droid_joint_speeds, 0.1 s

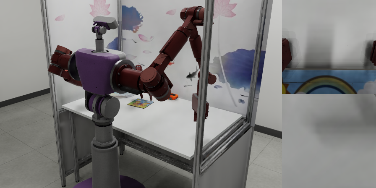R joints 43 81 76 110 12 23 15, 386 -395 91, 1 2 -100, -67 -74 -2, 92. L joints 32 81 -28 -73 -31 87 -60, 664 222 18, 41 7 -91, 15 -99 0, 76. Camera -1027 -1152 845, 72 61 -34, 65 -76 0

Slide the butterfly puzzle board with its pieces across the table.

[0.00, 0.00, 0.00, 0.00, 0.00, 0.00, 0.00, 0.00, 0.08, -0.03, 0.00, -0.19, 0.04, 0.09, -0.07, 0.18]
